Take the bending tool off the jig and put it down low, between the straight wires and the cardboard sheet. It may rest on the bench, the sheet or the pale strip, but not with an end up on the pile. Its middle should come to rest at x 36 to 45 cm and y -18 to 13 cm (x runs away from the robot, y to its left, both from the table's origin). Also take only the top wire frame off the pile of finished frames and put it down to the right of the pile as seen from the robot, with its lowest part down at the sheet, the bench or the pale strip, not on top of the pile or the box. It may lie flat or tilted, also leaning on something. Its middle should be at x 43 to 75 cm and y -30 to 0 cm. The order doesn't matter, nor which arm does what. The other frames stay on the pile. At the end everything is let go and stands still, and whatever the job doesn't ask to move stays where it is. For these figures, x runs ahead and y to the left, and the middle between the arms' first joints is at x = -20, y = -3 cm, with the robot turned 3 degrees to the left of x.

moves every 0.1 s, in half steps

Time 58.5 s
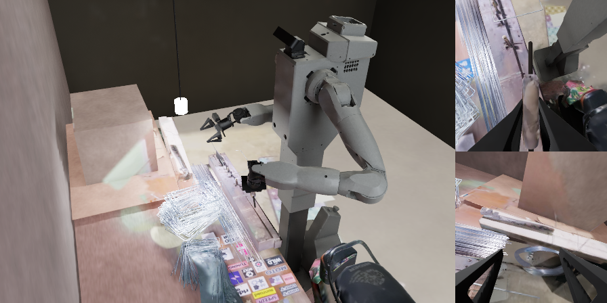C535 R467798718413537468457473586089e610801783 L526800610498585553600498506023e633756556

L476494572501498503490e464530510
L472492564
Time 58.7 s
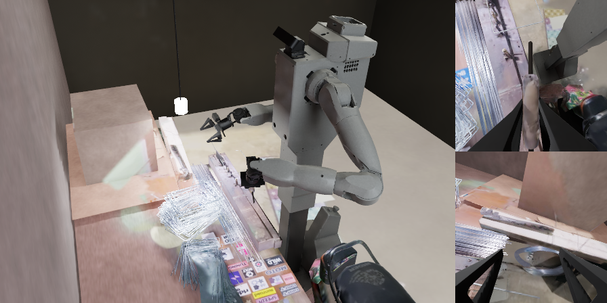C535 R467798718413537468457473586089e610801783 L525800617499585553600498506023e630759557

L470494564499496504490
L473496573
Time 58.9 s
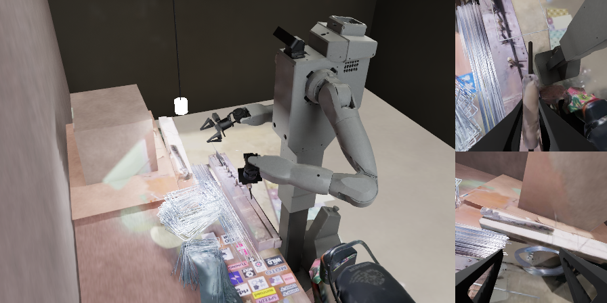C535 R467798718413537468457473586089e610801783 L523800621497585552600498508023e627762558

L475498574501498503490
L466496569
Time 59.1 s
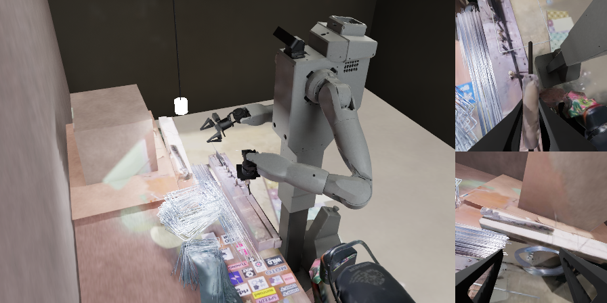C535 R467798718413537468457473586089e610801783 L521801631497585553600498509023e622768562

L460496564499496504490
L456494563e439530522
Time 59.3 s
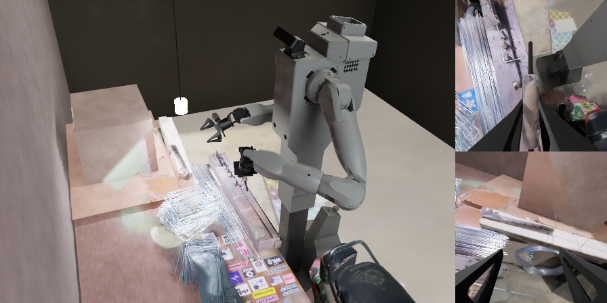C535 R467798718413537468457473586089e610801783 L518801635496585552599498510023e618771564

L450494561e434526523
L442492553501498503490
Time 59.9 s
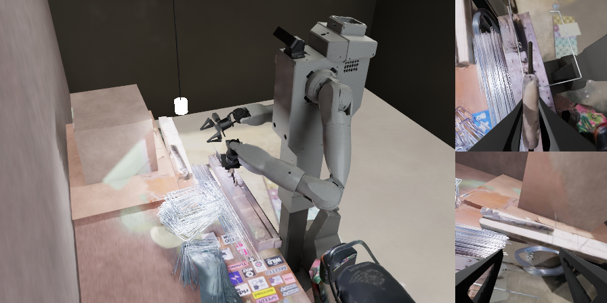C535 R467798718413537468457473586089e610801783 L502802652495585553599498513023e597780573

L426494533499496504490
L425494530e427500524
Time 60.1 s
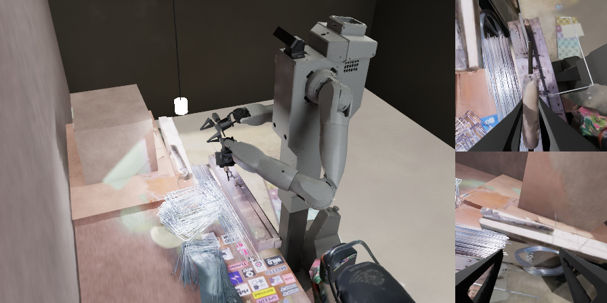C535 R467798718413537468457473586089e610801783 L495801655494585552599499514023e591781576

L428496529499496502490e430496523
L424492528
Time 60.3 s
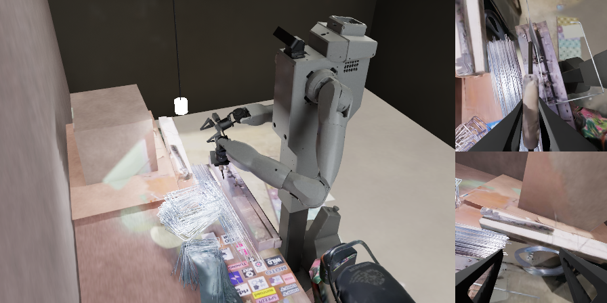C535 R467798718413537468457473586089e610801783 L491802657494585552599498514023e586781577

L422492527501496503490
L425496530
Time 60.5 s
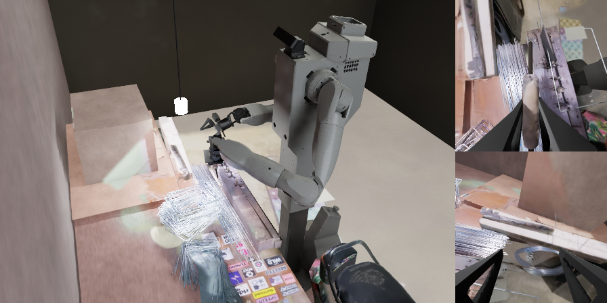C535 R467798718413537468457473586089e610801783 L483801659493585552599498516023e579781581

L427498531499496502490
L425498530
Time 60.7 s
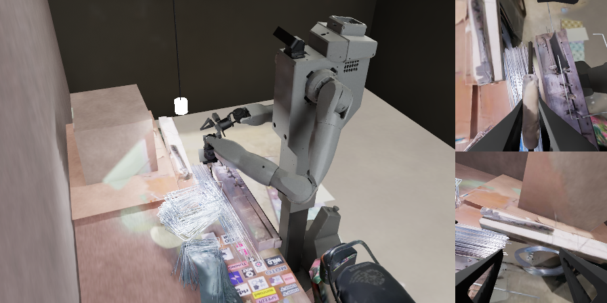C535 R467798718413537468457473586089e610801783 L477802662493585552599498517023e574781584

L425496530
L425494530499496504490
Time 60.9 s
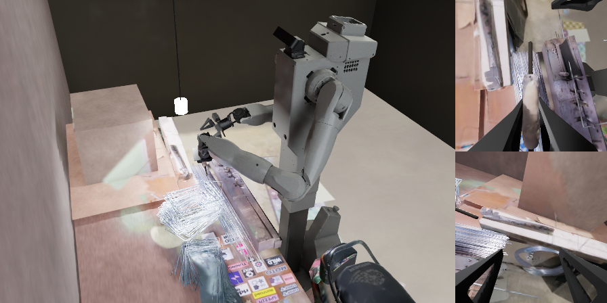C535 R467798718413537468457473586089e610801783 L468802665492585552598498518023e566781589

L425494530
L427494531
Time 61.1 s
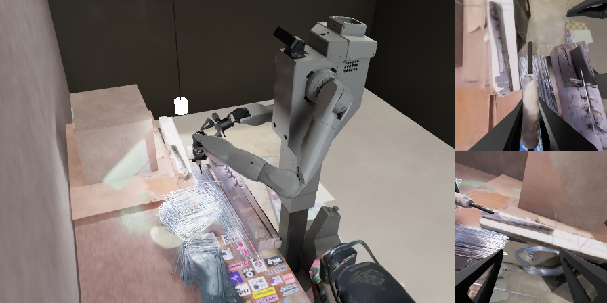C535 R467798718413537468457473586089e610801783 L461802668491585552598498519023e561780593

L427498531499498502490
L425502530
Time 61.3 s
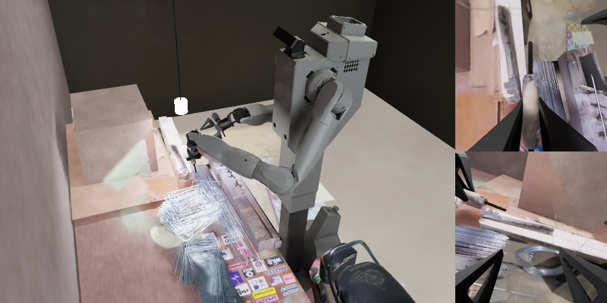C535 R467798718413537468457473586089e610801783 L454803671491585552598498520023e555779598

L427504531499496504490
L431516530
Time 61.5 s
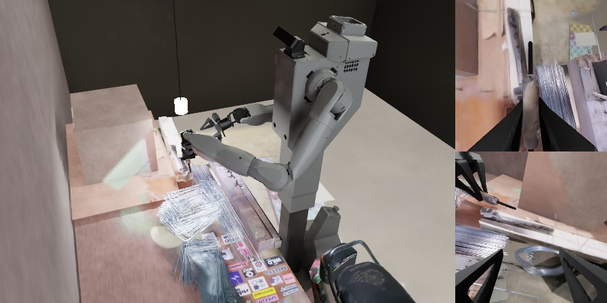C535 R467798718413537468457473586089e610801783 L447804673489585552598499522023e551778602

L438528529
L446532525
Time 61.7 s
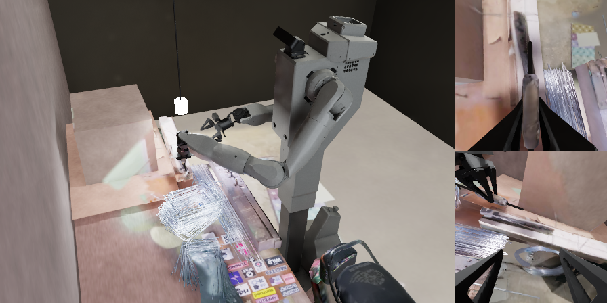C535 R467798718413537468457473586089e610801783 L442806676489585552598499521023e547778607

L466522517
L479524510
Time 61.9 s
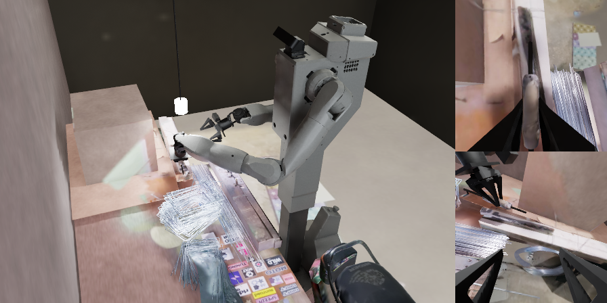C535 R467798718413537468457473586089e610801783 L439810677489585552598499522023e545777610

L487524506
L488528504
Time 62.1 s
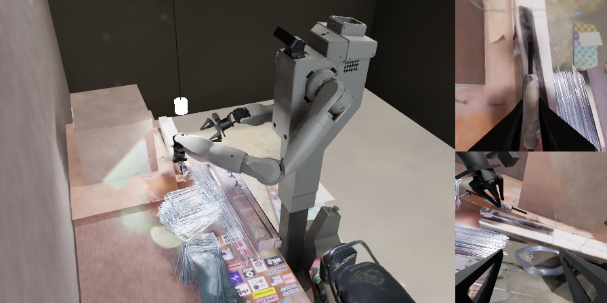C535 R467798718413537468457473586089e610801783 L438811677489585552598500522023e545778611

L492528505
L494526504
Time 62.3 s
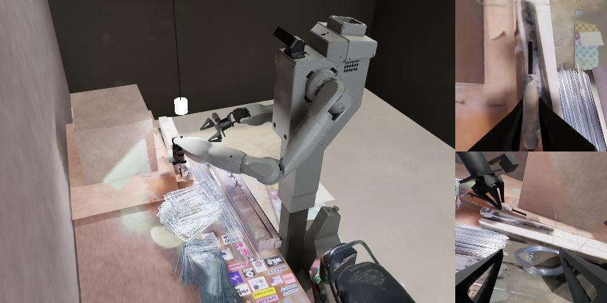C535 R467798718413537468457473586089e610801783 L437814677489585551598500522023e544778611

L498522506
L498520506
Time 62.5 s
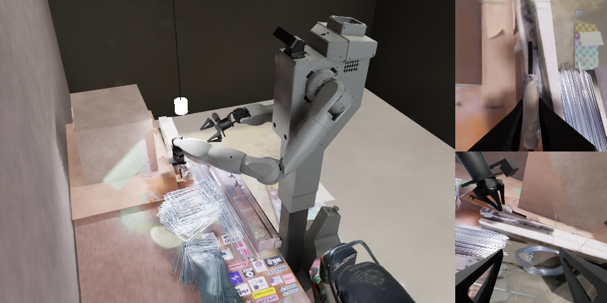C535 R467798718413537468457473586089e610801783 L437816677489585552598500522023e545778612

L496518505
L497518503
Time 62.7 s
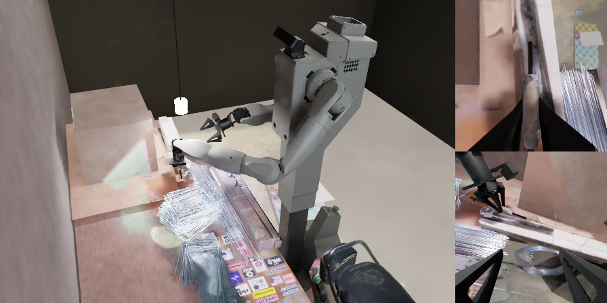C535 R467798718413537468457473586089e610801783 L437818677489585552598499522023e545779613

L497516503
L497512503
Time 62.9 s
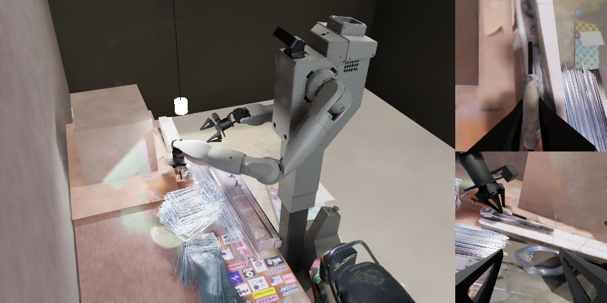C535 R467798718413537468457473586089e610801783 L437819677489585552598499522023e545779613

L499508504
L499504504
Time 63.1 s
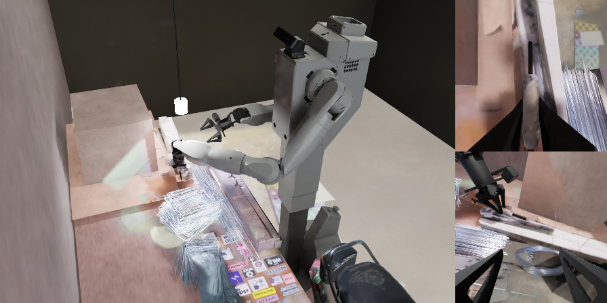C535 R467798718413537468457473586089e610801783 L437819677489585551598499522023e545779613

L499502504
hold
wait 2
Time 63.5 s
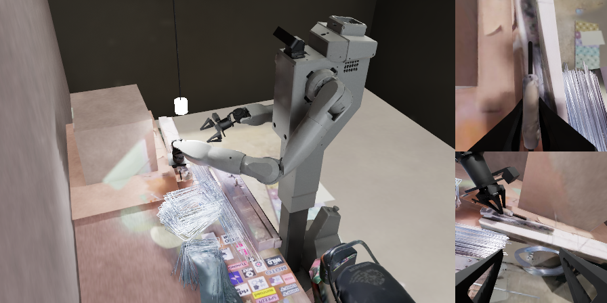C535 R467798718413537468457473586089e610801783 L436819678489585551598500522023e545779614

hold
hold
hold
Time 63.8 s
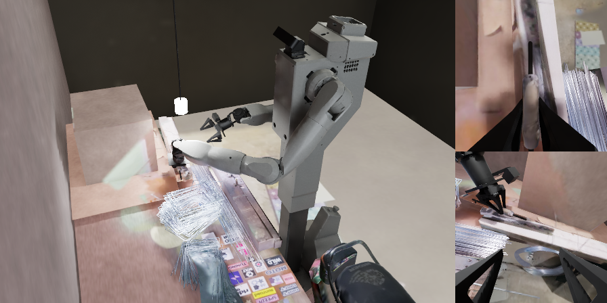C535 R467798718413537468457473586089e610801783 L436819678489585551598500522023e545779614

L500502500500500500523
L500502500500500500523
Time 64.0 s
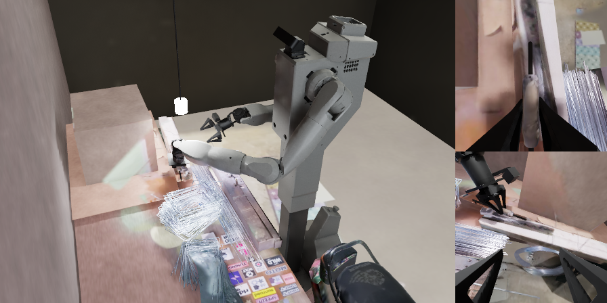C535 R467798718413537468457473586089e610801783 L436819678489585551598500522024e545779614

L501500498501500498519
hold
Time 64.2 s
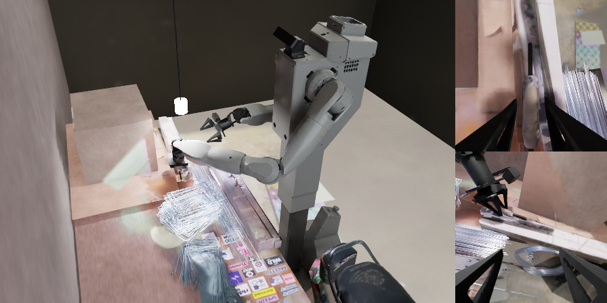C535 R467798718413537468457473586089e610801783 L436819678489585551598500522043e544779614

hold
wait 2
L505464491
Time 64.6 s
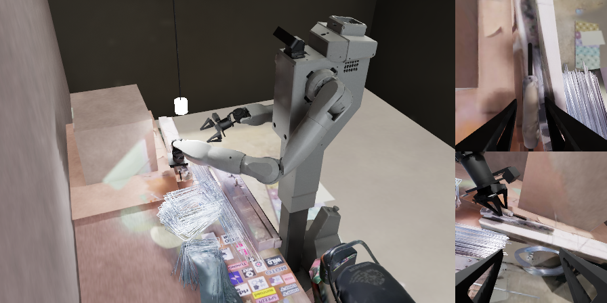C535 R467798718413537468457473586089e610801783 L436819678489585551598500522043e544779614

L510428484
L519412460
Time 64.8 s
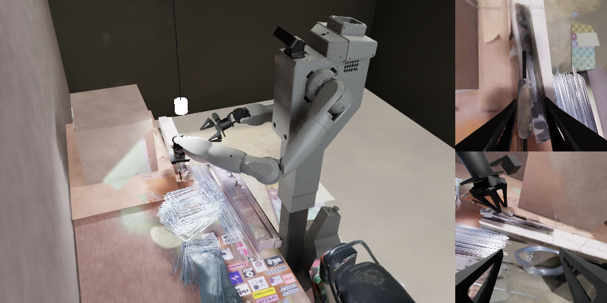C535 R467798718413537468457473586089e610801783 L439811679490584553598498520043e545778611

L525416426
L536452413
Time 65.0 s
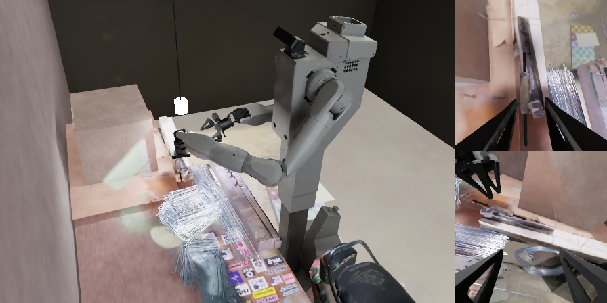C535 R467798718413537468457473586089e610801783 L441801672489584553598501520043e546776604

L538480418
L538492431
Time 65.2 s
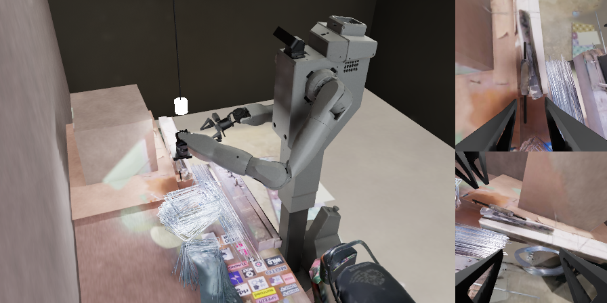C535 R467798718413537468457473586089e610801783 L444799664488585552598501521043e550775598

L542496437499502497500
L543494435
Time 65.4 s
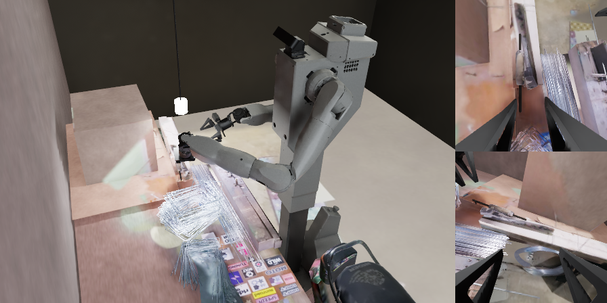C535 R467798718413537468457473586089e610801783 L448798659489585552598500520043e553775594

L540492432497504501500
L539494429497504501500
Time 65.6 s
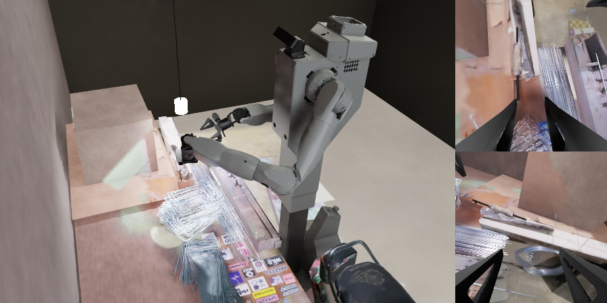C535 R467798718413537468457473586089e610801783 L452796652489585552598501518043e557774589

L542496432498506499500e542476439
L541496434500506500500e540472438
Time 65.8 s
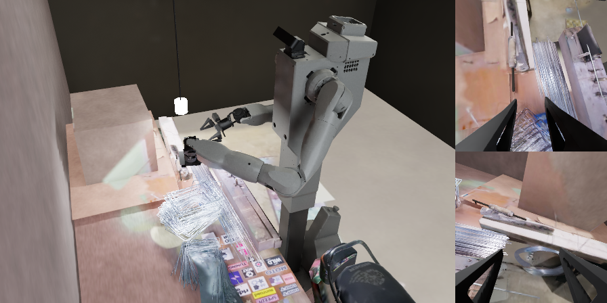C535 R467798718413537468457473586089e610801783 L455796648491584553599500516043e560773585

L539492427497506501500
L533484422497506503500
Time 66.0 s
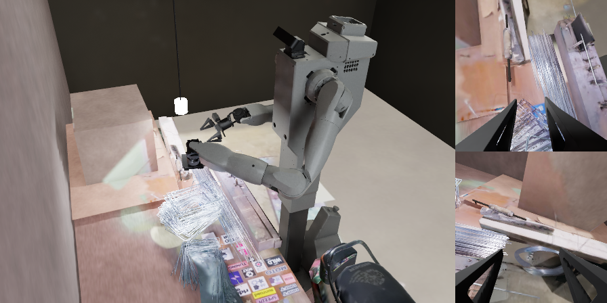C535 R467798718413537468457473586089e610801783 L460795640492585553599501513043e565770578

L536486430498506499500
L539490433498506499500
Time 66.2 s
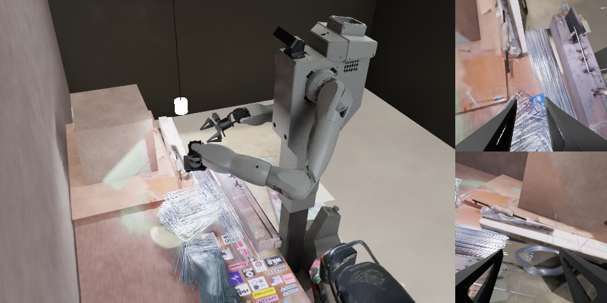C535 R467798718413537468457473586089e610801783 L462793635493585552599501511043e568768575

L539490433498506499500e543462446
L541492434498506499500e543458446
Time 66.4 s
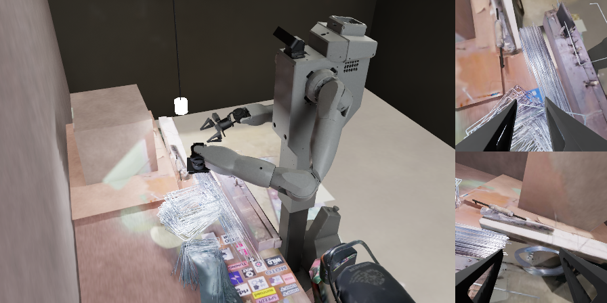C535 R467798718413537468457473586089e610801783 L467792630495584554600501508043e571766571

L538490425496506501500
L534480425497506503500
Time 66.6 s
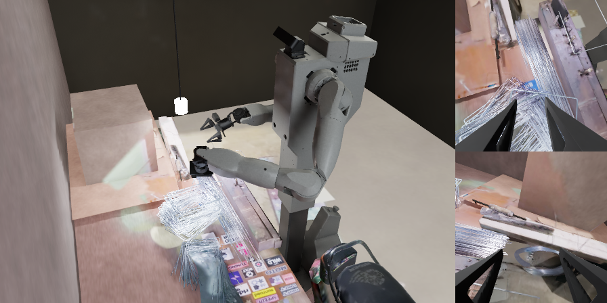C535 R467798718413537468457473586089e610801783 L471791621496585552600501505043e576762565

L536484432499506502500
L539490433498506499500e544458456
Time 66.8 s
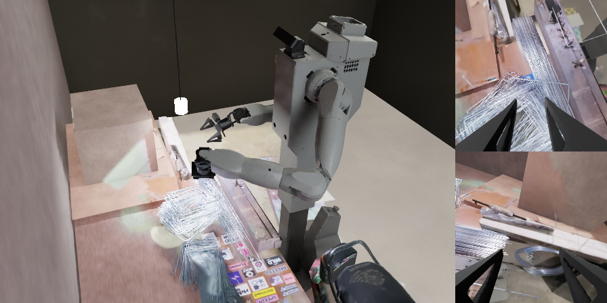C535 R467798718413537468457473586089e610801783 L474789615497585553600502502043e580759562

L542492432498506499500e546454457
L539488427496504501500
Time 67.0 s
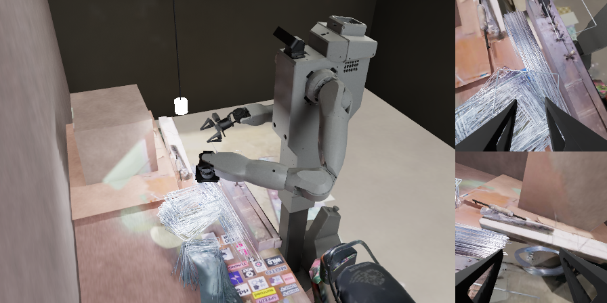C535 R467798718413537468457473586089e610801783 L479789609499585552600501500043e584755558

L534482425497504503500
L537488433499506502500
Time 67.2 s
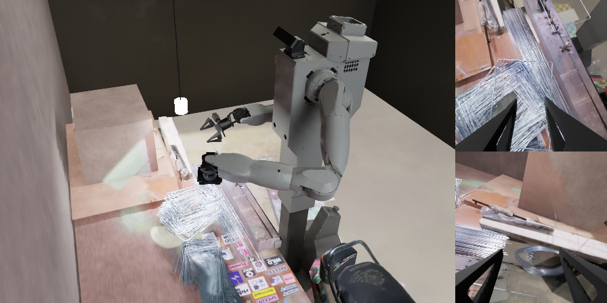C535 R467798718413537468457473586089e610801783 L482786602499585552600503498043e588752555

L536496443500506500500e538462471
L528502459e528464476
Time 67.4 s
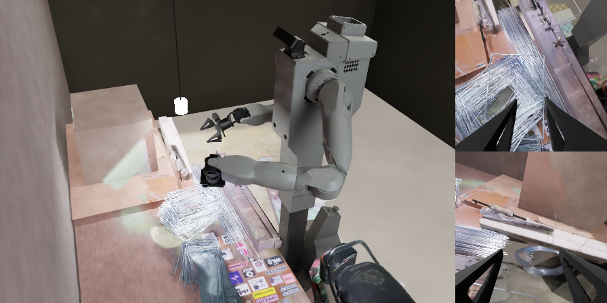C535 R467798718413537468457473586089e610801783 L486787598501585553600502495043e592749553

L518508462496502499500
L508504467
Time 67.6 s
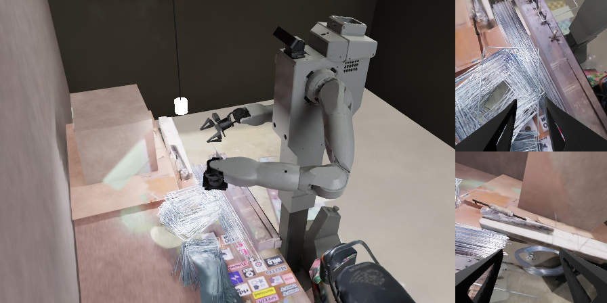C535 R467798718413537468457473586089e610801783 L488787595501586551600502494043e594747552

L509510476499502502500
L512514479e514480490
